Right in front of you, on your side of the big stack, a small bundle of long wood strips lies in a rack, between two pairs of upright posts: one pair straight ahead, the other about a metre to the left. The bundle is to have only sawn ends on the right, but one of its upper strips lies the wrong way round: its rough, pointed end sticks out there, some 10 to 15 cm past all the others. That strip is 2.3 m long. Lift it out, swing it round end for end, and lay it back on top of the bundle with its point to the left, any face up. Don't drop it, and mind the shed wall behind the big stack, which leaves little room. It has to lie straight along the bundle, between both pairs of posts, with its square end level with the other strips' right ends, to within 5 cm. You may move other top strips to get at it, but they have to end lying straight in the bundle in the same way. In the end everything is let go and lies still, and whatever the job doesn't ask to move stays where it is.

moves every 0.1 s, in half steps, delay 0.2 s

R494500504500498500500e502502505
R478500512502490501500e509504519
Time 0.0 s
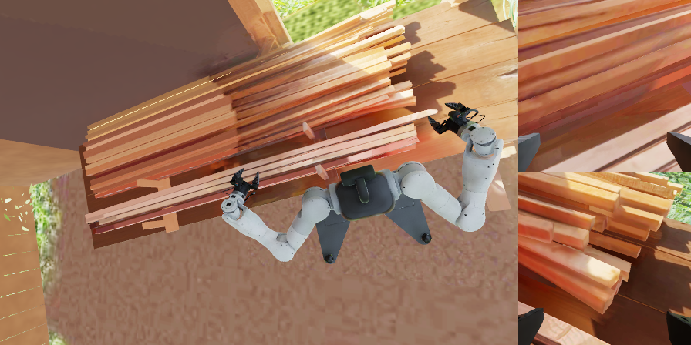C571 R587880342453558567579495560080e607873229 L368882281519559578597499477080e418865187

R451498525504478502500e520508541
R429496535506468502500e530510563
R409494542508458501500e537508583
R396494541508450497500e540502601
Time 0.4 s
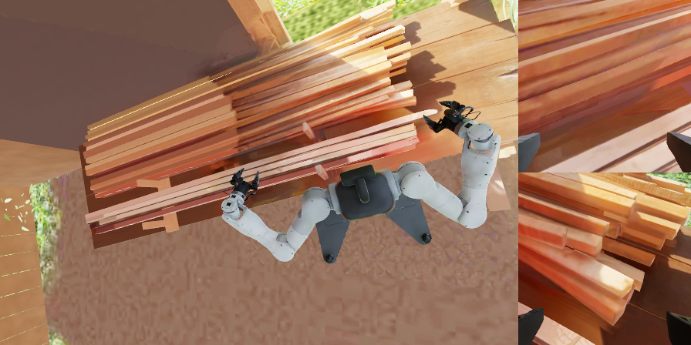C571 R578881345444556561571495570080e610873236 L368882281519559578597499477080e418865187

R389494538508446490500e541492615
R391494532509442484500e540476623
R400500521507440477500e536458626
R422508515507442468500e531440623
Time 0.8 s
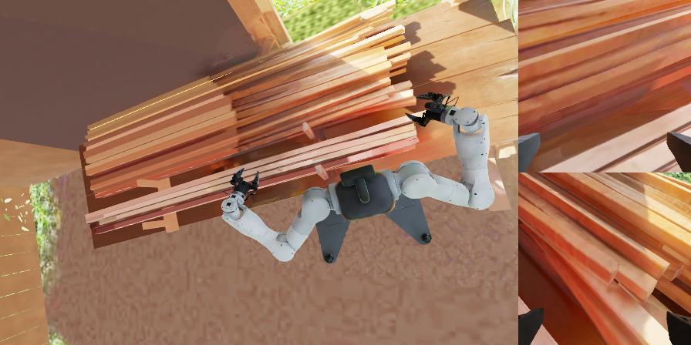C571 R557882351427557538540490591080e617871255 L368882281519559578597499477080e418865187

R447514513507446462500e526422615
R481518514506452455500e518404601
R518520514505460448500e512390585
R553514518503468445500e505382565
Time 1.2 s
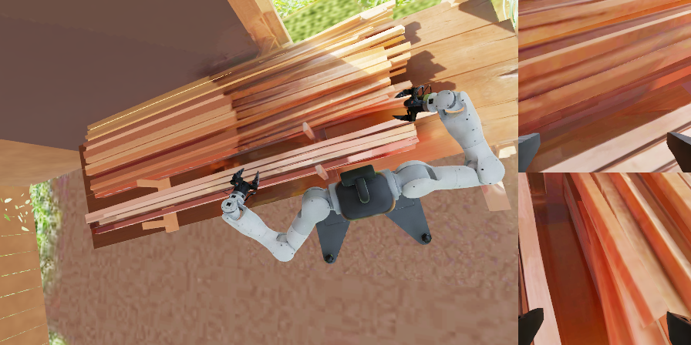C571 R545888352434574511499484599080e622858276 L368882281519559578597499477080e418865187

R584506522502476442500e500380546
R608494526503486445500e496382524
R621508507495492446500e491394511
R633478514499498450500e490396494
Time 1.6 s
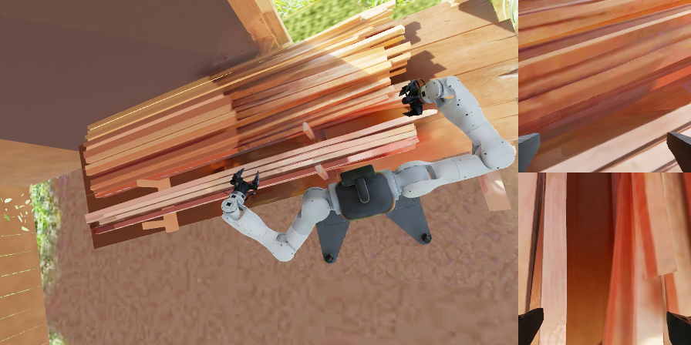C571 R559892354464593501475489596080e623837286 L368882281519559578597499477080e418865187

R633436530510502454500e490400483
R611450514504504465500e489426480
R583464504502506475500e492450484
R551476502502504486500e495468487
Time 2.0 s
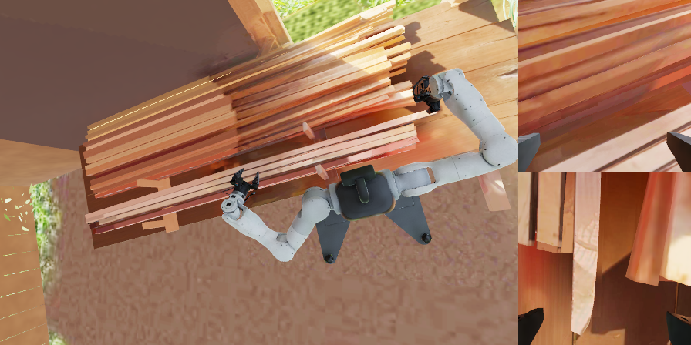C571 R583888355493600499473499596080e621822286 L368882281519559578597499477080e418865187

R521486502502502494500e499486493
R506492502
hold
hold
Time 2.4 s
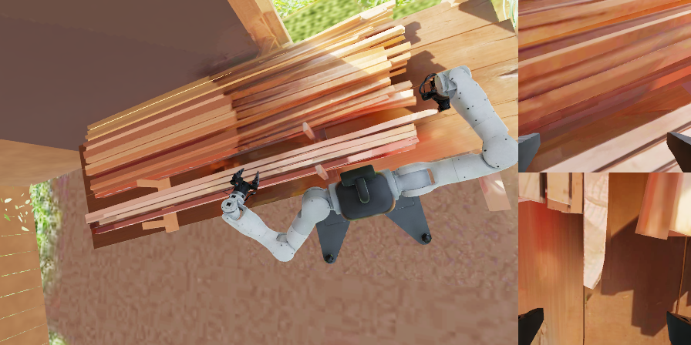C571 R589885356499600500475500597080e620817284 L368882281519559578597499477080e418865187

hold
L500502504500502500500e497500503
L504506521501510503500e486500512
L508512542503520508500e470502524
L513518562504528512500e458500539
L516520576502536516500e446496551
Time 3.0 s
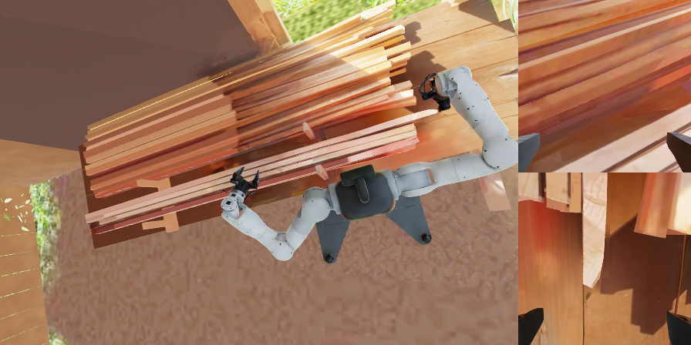C571 R589885356500600500475500597080e620817284 L369883285522559578596502471080e414864190

L518522586501544522500e437488562
L519522590499550528500e433478572
L516522587498552532500e434466579
L509518577495554537500e438452580
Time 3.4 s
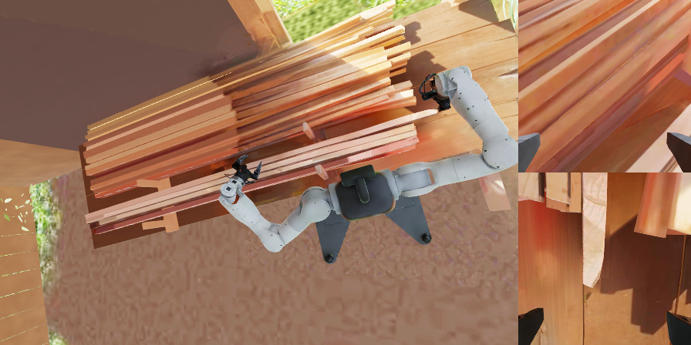C571 R589885356500600500475500597080e620817284 L372888302535563569581517444080e404861201

L494516560493556543500e445438579
L477508545489554547500e452424578
L454498526485550552500e464414571
L433482504481546555500e474406561
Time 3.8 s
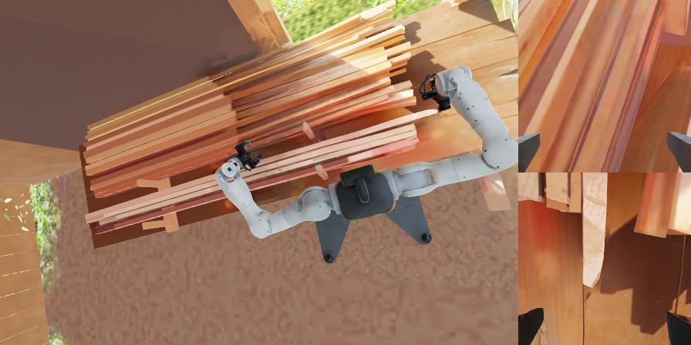C571 R589885356500600500475500597080e620817284 L372891315538577551544533417080e393850216

L411466484479540554500e485400550
L397452466476534553500e496400540
L384432445476526553500e506398526
L384412434477520549500e515404515
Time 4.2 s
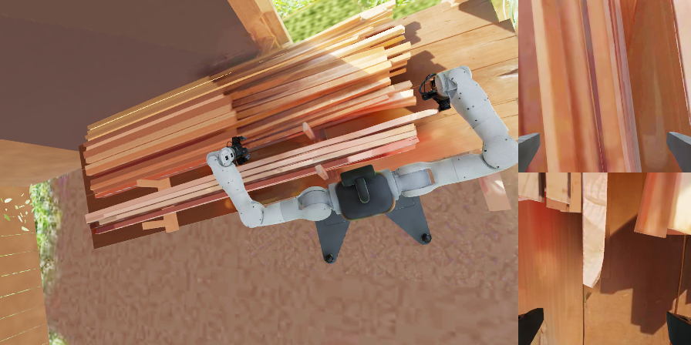C571 R589885356500600500475500597080e620817284 L356886313518594529503529404080e389831227

L395408425478514543500e520416509
L406408424478510536500e523428503
L424418429481506531500e520444500
L446436443486502522500e517460496
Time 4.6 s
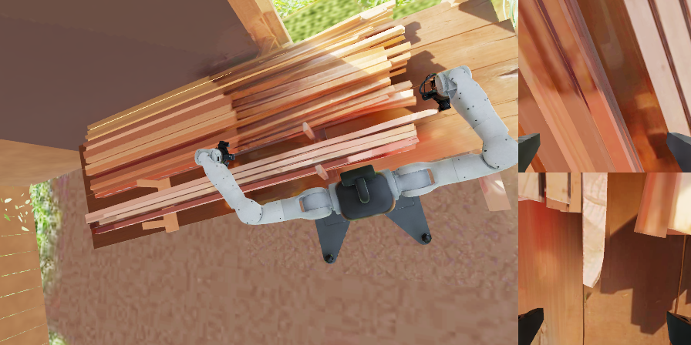C571 R589885356500600500475500597080e620817284 L335868299490599513484512402080e392815229

L470460463493500512500e510476496
L485482483e505490498
L496496494
hold
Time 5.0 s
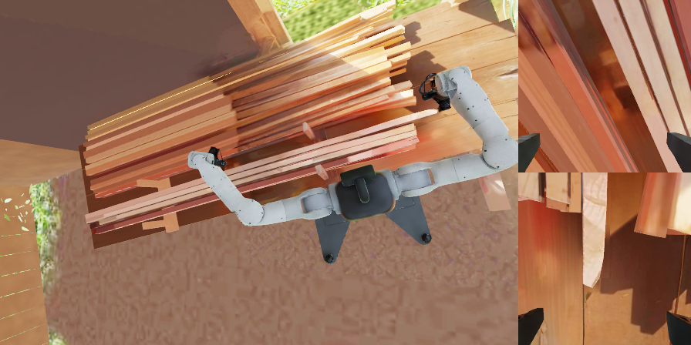C571 R589885356500600500475500597080e620817284 L327859291480598508482504402080e394808229

hold
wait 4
R496518498499500497500e498500506
R483558493500502489500e495502517
R472606479500502480500e492504529
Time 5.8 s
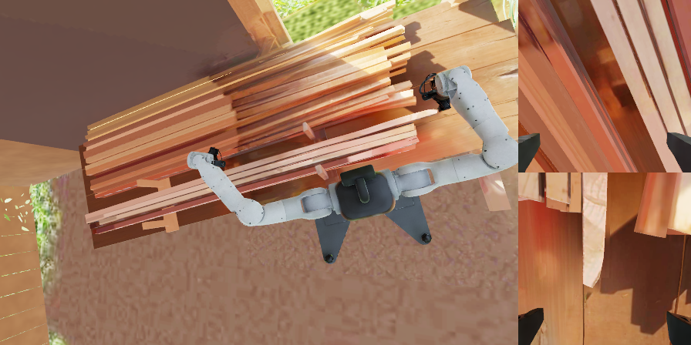C571 R589886356500600501475499597080e620817285 L327859291480598507482503402080e395808229

R466630462500498478500e489508537
R471622451500496480500e490510535
R480582459499496487500e494510526
R492540477496496494500e496506514
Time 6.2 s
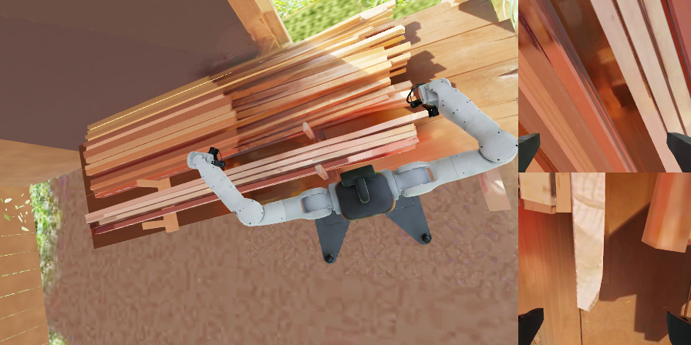C571 R583906352514599505476498597080e619818289 L327859291480598507482503402080e395808229

R498514490
R501504498
hold
hold
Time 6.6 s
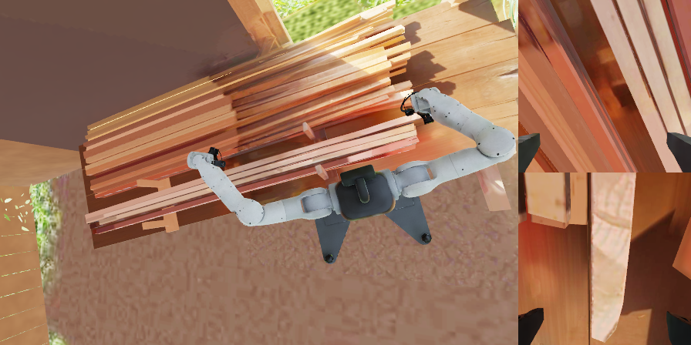C571 R582911349516599504474500597080e618818291 L327859291480598507482503402080e395808229

hold
L502514501500498496500e500500506
L508548501499490487500e496502520
L511590500497480477500e493506536
L510622491495470472500e490512550
L503634482493462471500e489520558
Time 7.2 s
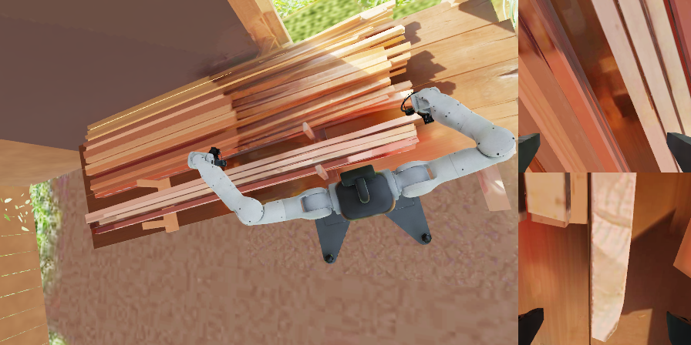C571 R582911349517599504475500597080e618818291 L329868292489599507489505401080e394809233

L495628472492460477500e489526558
L485612468493462486500e491528553
L482586466492468494500e494524541
L484552476494480500500e495518526
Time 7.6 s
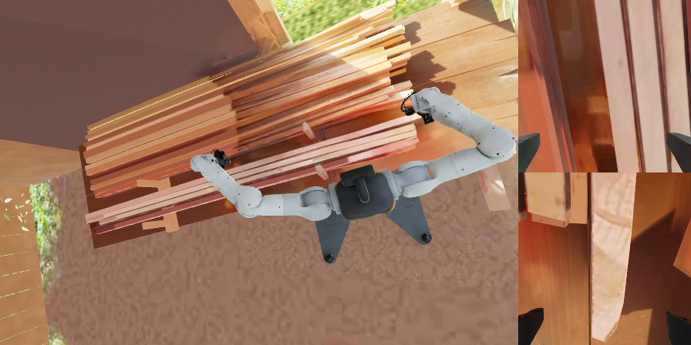C571 R582911349517599504475500597080e618818291 L329893289505600504516503401080e392813242

L491520490498492499500e499510513
L496504498
hold
L500498504
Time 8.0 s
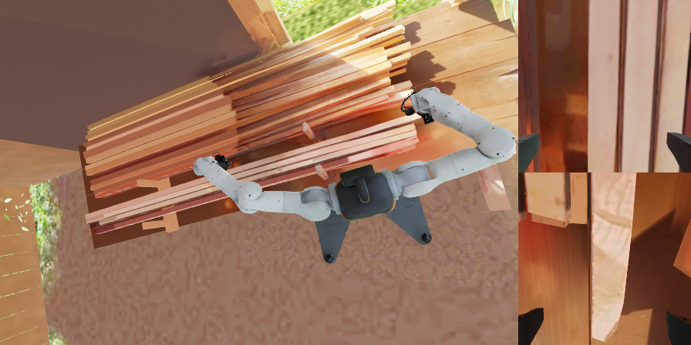C571 R582911349516599504475500597080e618818291 L327900285505600502526500403080e391815246

L500498504
L500498504
hold
L500498504
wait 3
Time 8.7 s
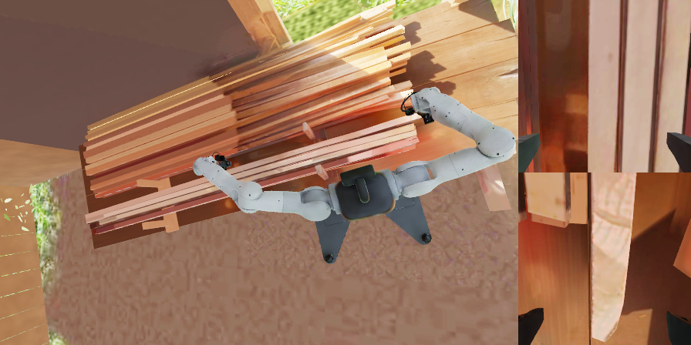C571 R582911349516599504475500597080e618819291 L328899286505600502525500403080e391815246

hold
R500508500e499500502
R499530502e495502513
R501558503e490506524
R506578496e488512534
R507586488e487516536
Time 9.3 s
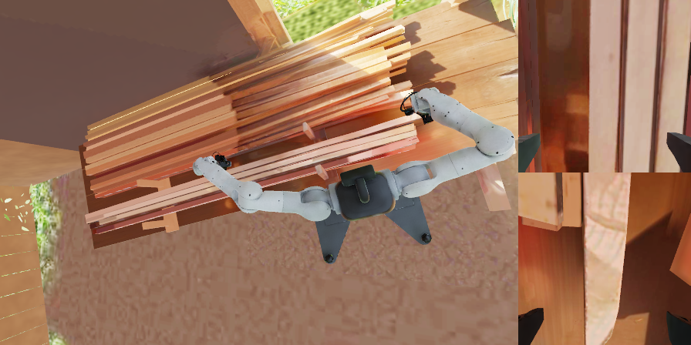C571 R581916351515599506474498597080e617819294 L328899286505600502525500403080e391815246

R507580483e487516531
R505556483e491512522
R505528487e495506511
R502508494
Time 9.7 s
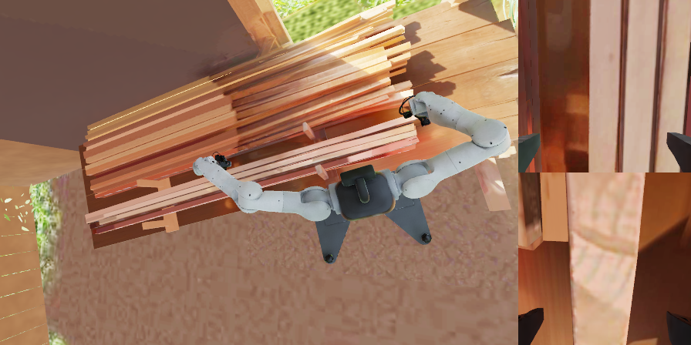C571 R582930350516599505475500597080e615822299 L328899286505600502525500403080e391815246

hold
hold
hold
R499498502503500499460
R499498502503500499460
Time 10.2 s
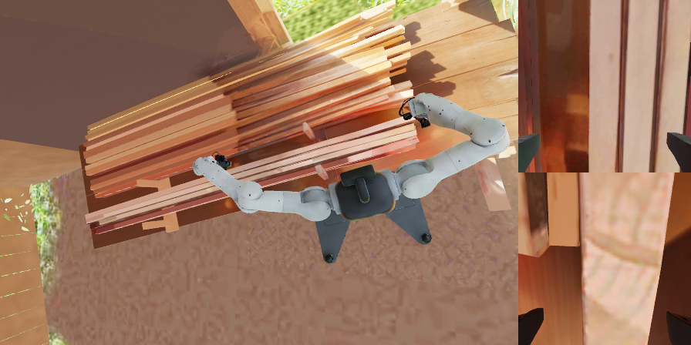C571 R582931349516599504475500597080e615822300 L328899286505600502525500403080e391815246

R498500499500500500460
R500500500500500500460
R500500500500500500465
R499498502500500500469
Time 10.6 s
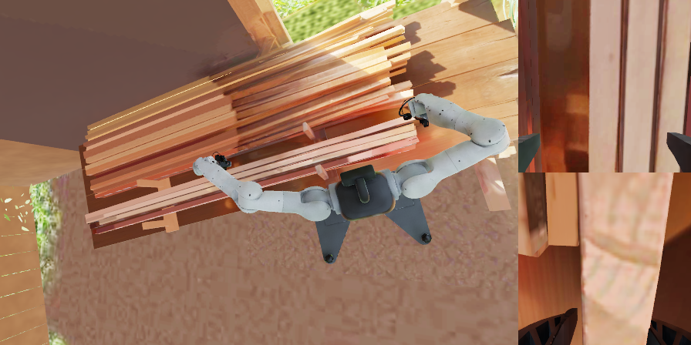C571 R582931349517599504475500597031e615822300 L328899286505600502525500403080e391815246

R499500502500500500469
R499500502500500500469
hold
hold
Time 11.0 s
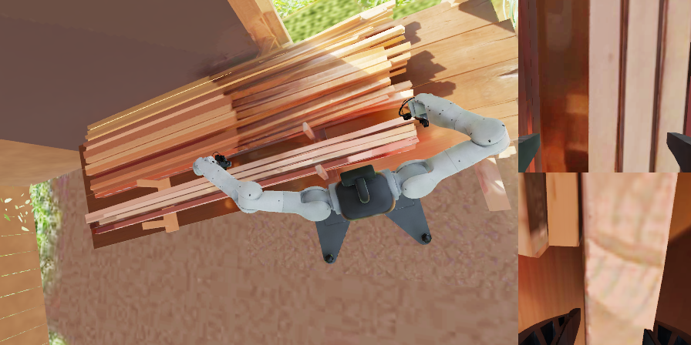C571 R582931349517598504475500597032e615822300 L328899286505600502525500403080e391815246

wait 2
R501492503e502496496
R503474508e501486492
R505450513499498502490e501472483
R508424523e503460473
R514406528505498504490e505454463
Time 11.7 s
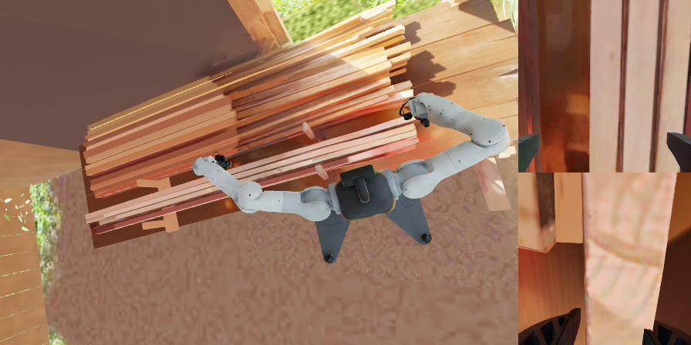C571 R583928348516599501475503597032e615820298 L328899286505600502525500403080e391815246

R517396527505498504490e506454455
R519396521507500505490e506458450
R519406517507500505490e506466450
R518424510507502503490e505476457
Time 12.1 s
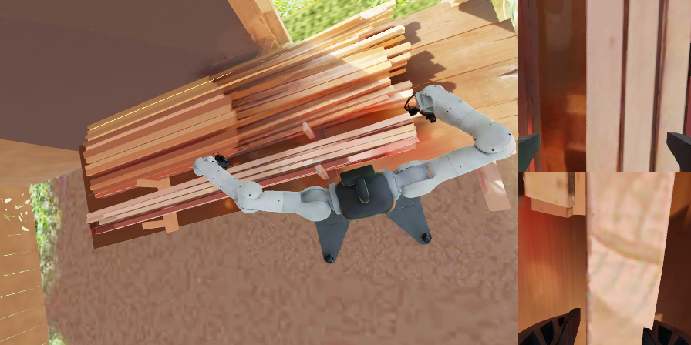C571 R587911350513599500474503597032e616813291 L328899286505600502525500403080e391815246

R511448511506500502490e503486471
R506474507e502494486
R502490505
R501494503
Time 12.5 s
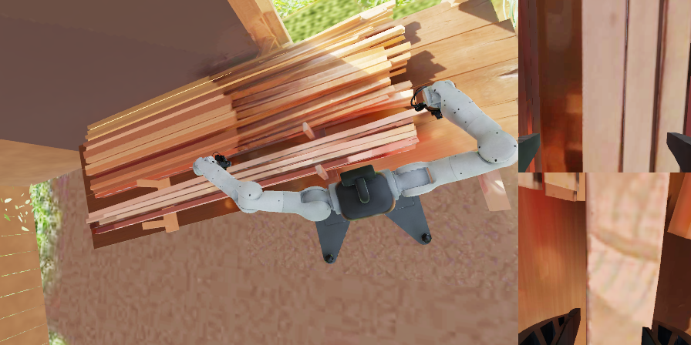C571 R589902351511599502475501597032e617809286 L328899286505600502525500403080e391815246

R501494503
R501496503
R501496503
R501496503
R501496503
R501496503
R501496503
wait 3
L499522502e498508510
L498570506e495526526
L498608499e493544536
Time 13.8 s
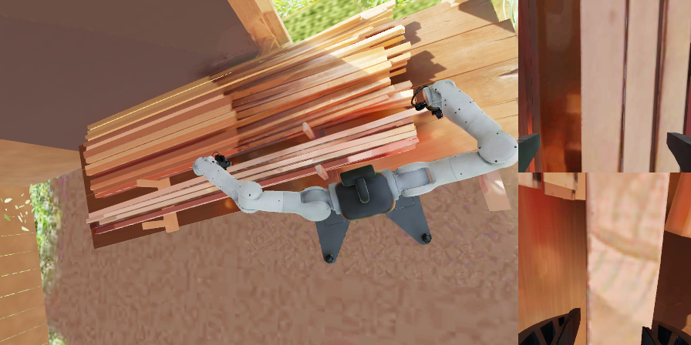C571 R589901351511599502474501597032e617809285 L327900287505600503525501403080e391817248

L502598490e494542530
L502550490e496522514
L502512496
hold
